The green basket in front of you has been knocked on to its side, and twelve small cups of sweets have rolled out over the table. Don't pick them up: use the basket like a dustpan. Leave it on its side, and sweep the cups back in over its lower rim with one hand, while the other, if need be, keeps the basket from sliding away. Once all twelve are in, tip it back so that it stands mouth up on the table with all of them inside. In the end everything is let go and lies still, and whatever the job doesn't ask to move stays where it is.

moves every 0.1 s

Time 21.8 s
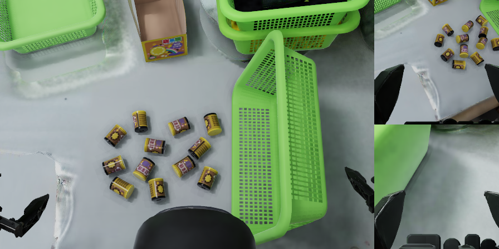C566 R575675308470560574594503535082e576672244 L438655293534559573592495461082e428652230

L500500501e500500500
L502501502500502500500e500500501
L504501505501504499500e499500502
L506502508501507499500e499500504
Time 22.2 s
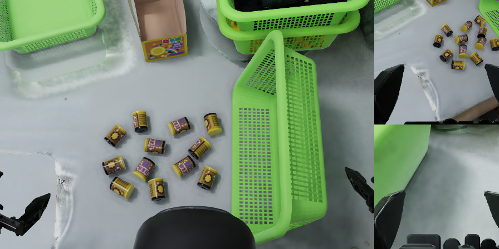C566 R575675308470560574594503535082e576672244 L439656294536559572591494459082e428652230

L508503511502508498500e498499505
L511504513502510498500e497499506
L513504515502511497500e497499507
L514505517503513496500e497498509
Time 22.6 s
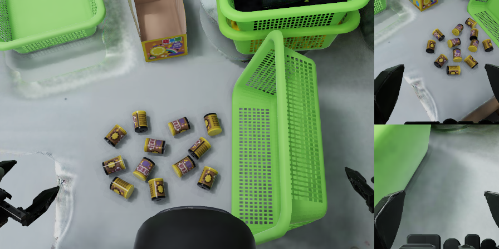C566 R575675308470560574594503535082e576672244 L442657298546556568585492449082e427652232

L515507518503513495500e497499509
L516508518504513494500e497500509
L517508519505513494500e497499510
L517509519505512493500e497499510
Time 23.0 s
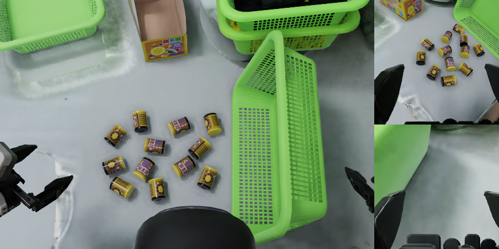C566 R575675308470560574594503535082e576672244 L447661305560550563576488436082e426652235

L517511518505511493500e497499511
L516512517506509492500e498499510
L515513516506508492500e498499510
L513514516506507492500e498499511
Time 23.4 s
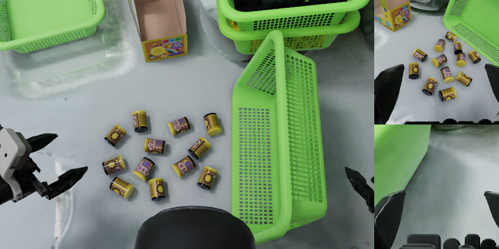C566 R575675308470560574594503535082e576672244 L452666311570541559568485429082e425652239

L511515515506505492500e498499511
L508517512506504493500e498498510
L506517510506502494500e499498509
L503517509506501495500e499498509
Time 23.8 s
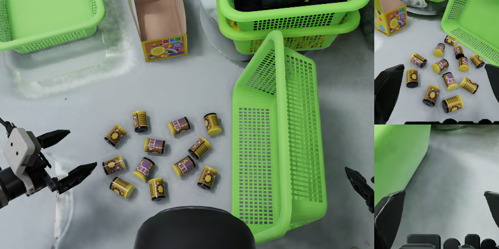C566 R575675308470560574594503535082e576672244 L454674315575533558565483426082e424651242

L500518507506499496500e499498509
L498518504506499498500e499498508
L496518501506498499500e499498507
L494516500506498500500e499498506
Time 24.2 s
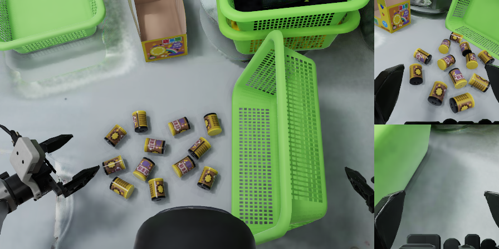C566 R575675308470560574594503535082e576672244 L452682316574529561566486427082e424651245

L492515498505497501500e499497506
L491514497505497502500e500497505
L491512495505498503500e500497505
L491510495505498504500e500497504
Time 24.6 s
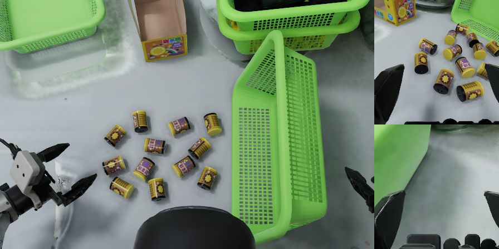C566 R575675308470560574594503535082e576672244 L449689314571529564569490428082e424650247

L491508494504498504500e500497503
L492506494504499504500e500497503
L493504495504499503500e500498503
L494502496504499503500e500498503
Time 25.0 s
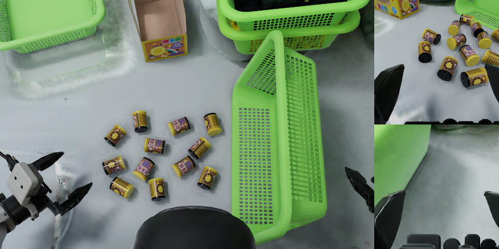C566 R575675308470560574594503535082e576672244 L446692311568530567571496429082e424650247

L495500498503499502500e500498502
L497498500503500502500e500498502
L499497501e500499502
L500496502
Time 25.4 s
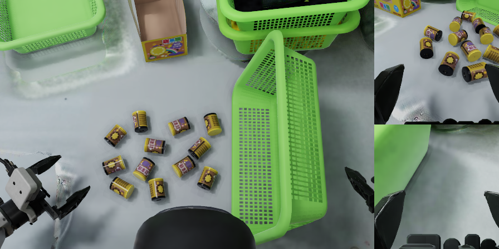C566 R575675308470560574594503535082e576672244 L445693310567530567571498430082e424649248

L500496502
L500496503
L501496503
L501497502
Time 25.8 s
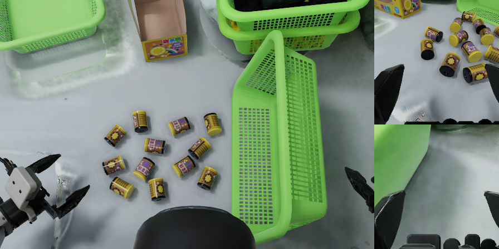C566 R575675308470560574594503535082e577671244 L445693310567530568571499430082e424649248

L501498501
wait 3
R495490502501498501492 L500504501
R491479504502497501492 L501508501
R486469506502495501485 L501513500
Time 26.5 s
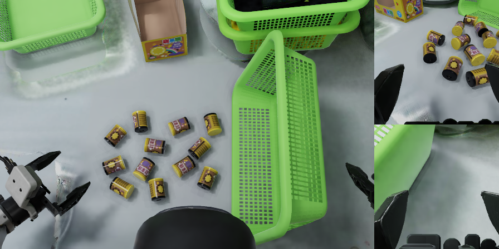C566 R573670309468559574593503538073e578669247 L445693311567528569572500430082e424651248

R485466505502495502489 L501516498
R483467505502495503484 L501517498
R482468506503495503488 L502517498498500500500
R479471508503493503483 L502518499
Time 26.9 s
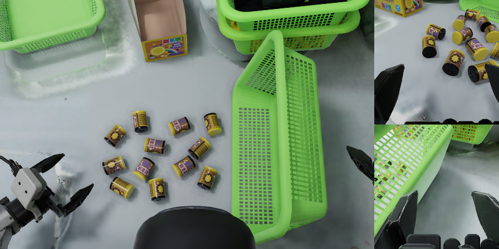C566 R567658312462555574590503544053e582662254 L446697312567528569572500431082e425656248

R476474509503492503488e510473507 L503519499
R470479510503490504484e507478509 L503521501
R463480509504487506489 L504523502
R463484513506487506485 L505525505
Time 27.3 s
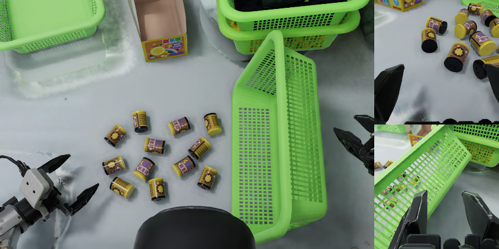C566 R557650316451549572584503555033e584656259 L447703314567527569572499431082e427663249

R465491514505488505490 L505526505
R465498514504488504486 L503525503497501502500
R465499514504488503491e496502510 L502523500497501502500
R464499515506488503487e498500506 L501521498
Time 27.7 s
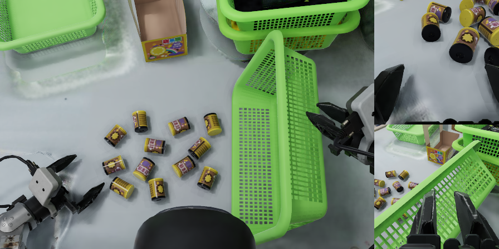C566 R546649320439543567575503566017e581658266 L448711316566529569573499431082e430669252

R463498515506487505491 L502519497
R463497516507487505491 L501513497
R464497516507488504495 L501508497
R472505515506492503493 L502508495
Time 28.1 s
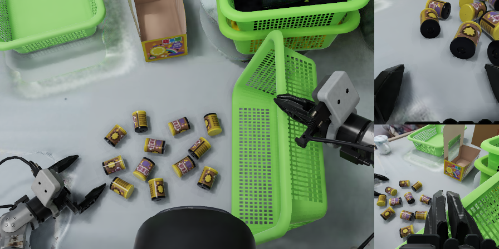C566 R533650325427535559563503577001e579659269 L448712316567527569571501430082e432672254

R477512514504494502500 L502508496497500500500
R486516510503497501500 L502508496497500500500
R494517507 L502508496497500500500
R498510503 L502508495496500499500
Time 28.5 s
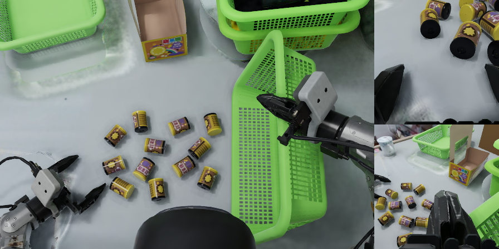C566 R528655328424531557560502580000e577664269 L448712316567527569571501430082e432672254

R500509502 L502508496496500500500
R502514500 L502508496496500500500
R503516500 L502509495496500500500
R503516500497502498500 L502509495496500500500
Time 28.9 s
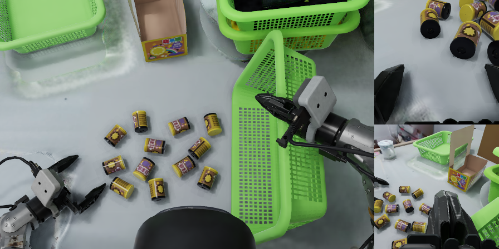C566 R527655328422526557559498581000e577665268 L448712316567527569572501430082e432672254

R504518500496502497500 L502509496496500500500
R504520499494502497500 L502509495496500500500
R504522499494502497500 L502508496496500500500
R504523498493502498500 L502508496496500499500
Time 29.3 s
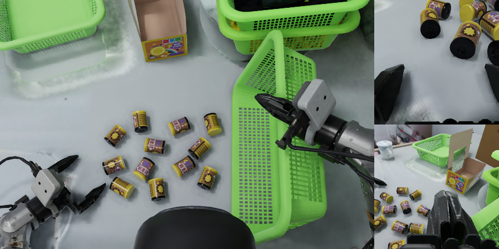C566 R527655328423524559559495580000e577666266 L448712316567527569572501430082e432672254

R505525498492502497500 L502509495496500500500
R505526498491502497500 L502508495496500500500
R505526498490502497500 L502508495497500500500
R505526498489502497500 L502509495496500500500
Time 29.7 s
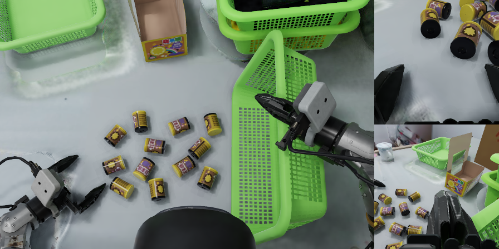C566 R527655328422522559559493580000e577667265 L448712316567527569572501430082e432672253

R505526498489502496500 L502509495496500500500
R505526498489502496500 L502508495496500499500
R505526498489502496500 L502508495496500499500
R505526498488502497500 L502508495496500499500
R505526498488502497500 L503509495496500500500
R505526498488502497500 L503509495496500500500
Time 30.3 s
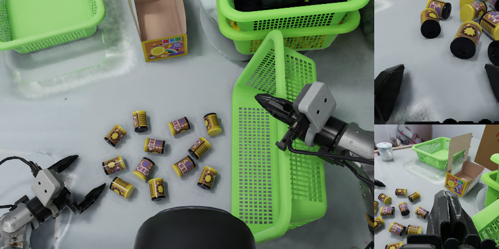C566 R527655328422522559559493580000e577667265 L448712316567527569572501430082e432672254

R504526498488502497500 L506502502496501500500
R504526498488502497500 L509495508496501500500
R504526498488502496500 L519495518497504499500
R504526498488502497500 L525496526499505499500
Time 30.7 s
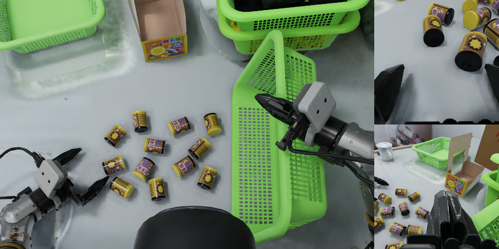C566 R527655328422522559559493580000e577667266 L451710321568529568571500430082e431670256

R504526498488502497500 L529502527499506500500
R504526498489502497500 L529507523497507501500
R504526498489502497500 L531507521497509501500
R504526498489502497500 L532506520498509501500
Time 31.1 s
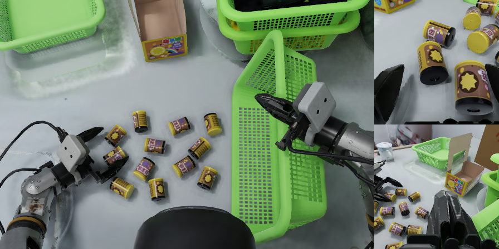C566 R527655328422522559559493580000e577667266 L461710331573528563565500424082e435673265

R504526498488502497500 L535506516498510501500
R505526498488502497500 L537505514498510501500
R505526498488502497500 L538504511498511501500
R504526498488502497500 L539504509498511501500
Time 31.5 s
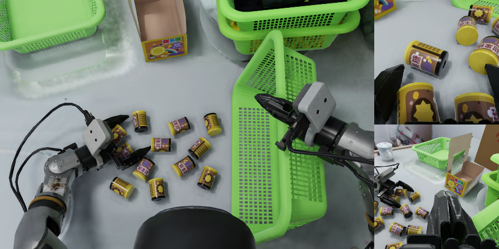C566 R527655328422522559559493580000e577667266 L474710337579529554557499418082e441675273

R505526498488502497500 L540504507499510501500
R504526498488502497500 L541503505499509501500
R504526498488502497500 L542502503499508501500
R505526498488502496500 L543501503500507501500
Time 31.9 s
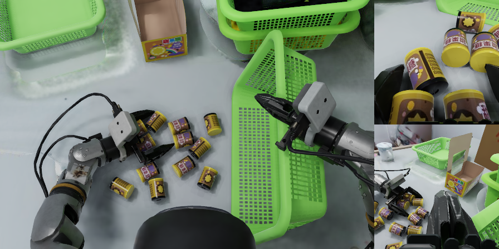C566 R527655328422522559559493580000e577667266 L487711339583530547549498413082e447676278

R504526498488502497500 L546499501500507501500
R504526498488502497500 L547498499501506501500
R505526498488502497500 L546498498501504501500
R505526498488502497500 L547497497501503500500
